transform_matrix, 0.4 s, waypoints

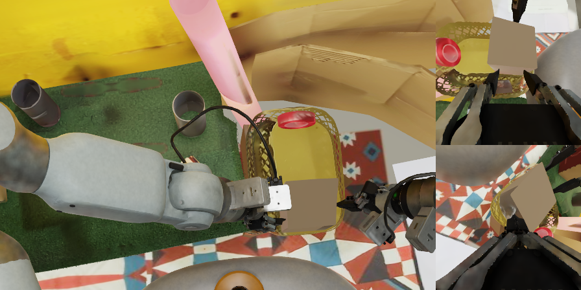R 259 -211 17, 11 52 -85, 62 63 47, 0. L 268 -97 20, -1 -54 -84, -100 1 1, 51. Camera 165 37 1111, 21 -2 -98, -10 -100 0
right matrix: -0.774 0.625 0.105 0.259 0.577 0.627 0.523 -0.211 0.261 0.466 -0.846 0.017; gripper: 0.000
left matrix: -0.003 -1.000 -0.009 0.268 -0.838 0.007 -0.545 -0.097 0.545 0.006 -0.838 0.020; gripper: 0.051

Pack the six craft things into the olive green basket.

right matrix: -0.777 0.620 0.104 0.258 0.565 0.616 0.549 -0.213 0.277 0.486 -0.829 0.025
left matrix: -0.007 -1.000 -0.015 0.267 -0.829 0.014 -0.559 -0.088 0.559 0.008 -0.829 0.028; gripper: 0.050
